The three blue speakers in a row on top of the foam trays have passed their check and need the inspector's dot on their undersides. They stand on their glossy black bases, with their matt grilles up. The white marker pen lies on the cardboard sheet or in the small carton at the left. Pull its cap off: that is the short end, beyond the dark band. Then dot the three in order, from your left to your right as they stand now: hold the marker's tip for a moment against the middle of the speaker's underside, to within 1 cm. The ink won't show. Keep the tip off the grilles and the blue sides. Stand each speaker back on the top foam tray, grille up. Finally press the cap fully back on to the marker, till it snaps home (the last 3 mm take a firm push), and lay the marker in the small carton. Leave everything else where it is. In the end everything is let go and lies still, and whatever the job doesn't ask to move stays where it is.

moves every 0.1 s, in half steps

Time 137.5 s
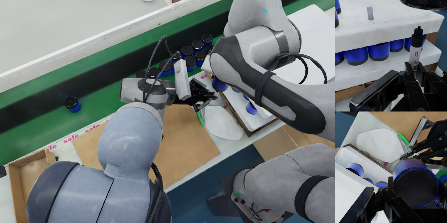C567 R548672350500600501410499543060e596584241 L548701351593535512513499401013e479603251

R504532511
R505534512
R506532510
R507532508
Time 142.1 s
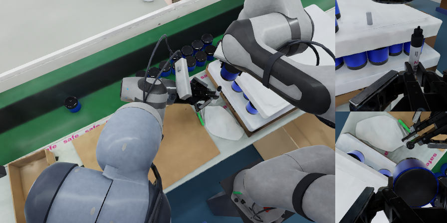C567 R555670359497600502411496545060e594583245 L549699350594533511512500401013e478602250

R556478549495496493490 L493518501
R555484550495494493490 L493518501
R555484555495494493490 L493518501
R566482565496494494490 L493518501
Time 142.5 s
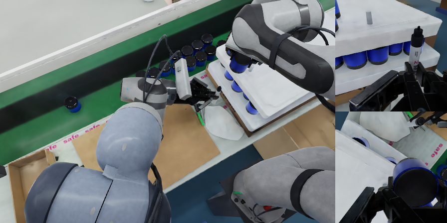C567 R565670368498600501411498546060e592581252 L549699350593534511512499401013e478602250

R557482556496494494490 L494516504
R560482559498494495490 L495514504
R562484563498494495490 L497510505
R568482570498494495490 L500510504
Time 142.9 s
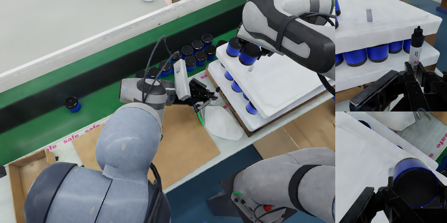C567 R574670376498600500411498546060e591579259 L548700350593534512513499401013e478602250

R557482560500494496490 L500508504
R560484564500494496490 L500508504
R560484567500494496490 L500508504
R568484573498494495490 L500508504
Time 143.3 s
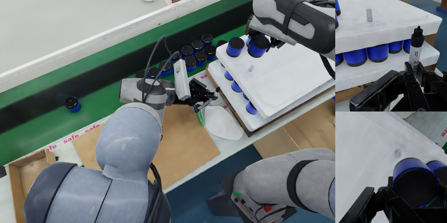C567 R583670384497600500411498546060e590578266 L548700350593534512513499401013e478602250

R556484562498494495490 L500508504
R557484565498494495490 L503508504
R558484567498494495490 L503506504
R564482573500494496490 L503504504
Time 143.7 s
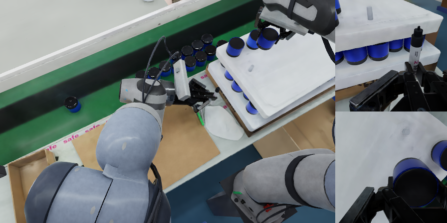C567 R592670392499600500411499546060e589578275 L548701350593535512513499401013e478602250

R552482560500494496490 L503502504
R553486563499494497490 L503502504
R553488567499494497490 L504502502
R554488570 L504502502
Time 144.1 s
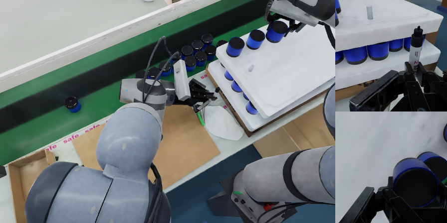C567 R600670399500600500411500546060e589578282 L548701350593535512513499401013e478602250

R558496576 L503500504
R559504579 L503500504
R540502563 L503500504
R527518552 L503500504
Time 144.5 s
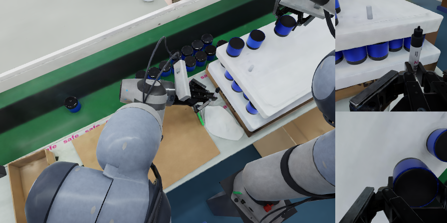C567 R611673409501600500411501546060e588580293 L548701350593535512513499401013e478602250

R519532543 L503500504
R508548533499494502490 L503500504
R502560523
R496556516
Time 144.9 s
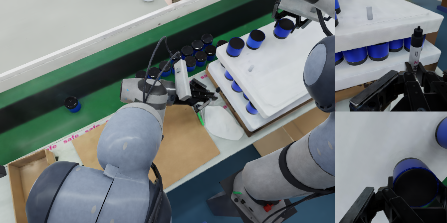C567 R613680413501600499411501545060e588582300 L548701350593535512513499401013e478603250

R493550510
R489534504501494503490
R487518503503494504490
R488506501503496504490
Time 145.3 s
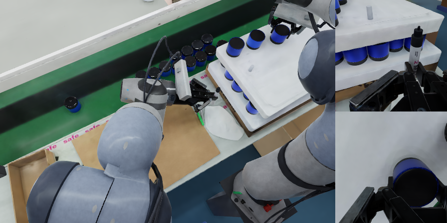C567 R614690414502600499411502545060e587584304 L548701350593535512513499401013e479603251

R488498501503496504490
R488498501503496504490
R488500501503494504490
R488500501503494504490
R488500501501494503490
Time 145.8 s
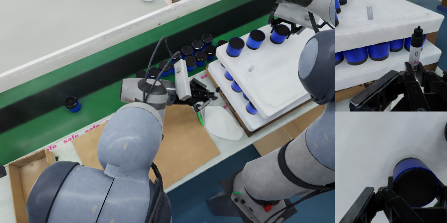C567 R614690414501600499411501545060e587584304 L548701350593535512513499401013e479603251

R487500500501496503529
R487500500501496503529
R487500500501496503529
R487498500501496503521
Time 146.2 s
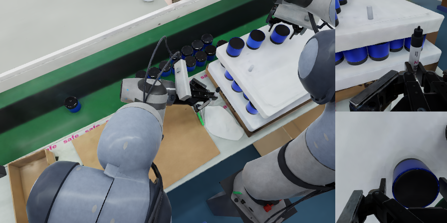C567 R614690414501600499411501545084e587584304 L548701350593535512513499401013e479603251

R488494501501496503508
R488494501
R490492502
R490492502
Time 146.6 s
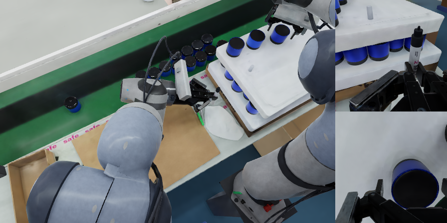C567 R614690414500600499411501545088e587584304 L548701350593535512513499401013e479603251

R490492502
R490492502
R490492502
R491492500
R493480501
R493468501
